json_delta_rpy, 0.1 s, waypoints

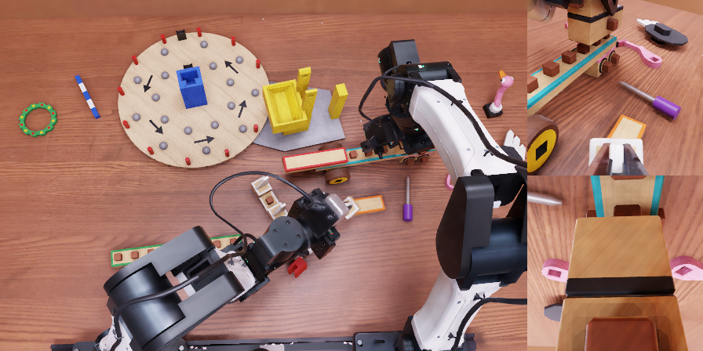R 390 -303 111, 7 -48 -88, 99 15 -1, 31. L 255 -141 89, 50 -82 -26, -84 -54 9, 5. Camera 48 24 895, 32 -2 -95, -3 -100 1

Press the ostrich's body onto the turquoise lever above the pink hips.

{"right": {"position": {"x": 1.5, "y": -0.7, "z": 2.4}, "rotation": {"roll": -0.4, "pitch": -0.3, "yaw": 0.4}, "grip": 0.00}, "left": {"position": {"x": -0.5, "y": -0.6, "z": 0.7}, "rotation": {"roll": 0.1, "pitch": -0.1, "yaw": 0.3}, "grip": 0.00}}
